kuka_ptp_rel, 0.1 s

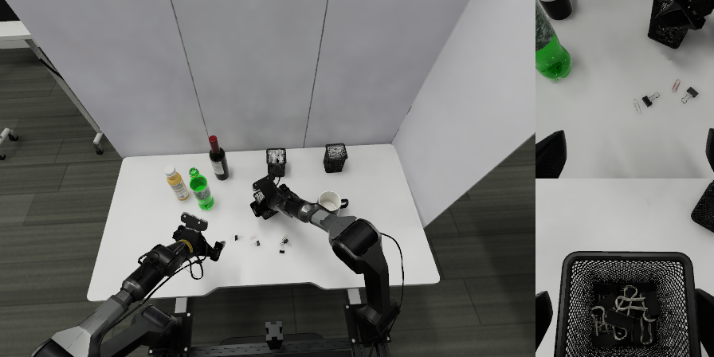R joints 40 118 -76 -16 19 18, 409 -2 87, 51 32 -80, 54 -84 0, 99. L joints -31 57 -31 6 29 -7, 233 180 181, 54 -28 -79, -46 -89 0, 99. Camera -95 -14 1040, 53 0 -85, -3 -100 -2

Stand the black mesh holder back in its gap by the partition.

R: PTP_REL {A1 0.00, A2 -0.04, A3 0.03, A4 -0.15, A5 0.00, A6 0.11}
R: GRIP(57.4)
L: GRIP(99.3)
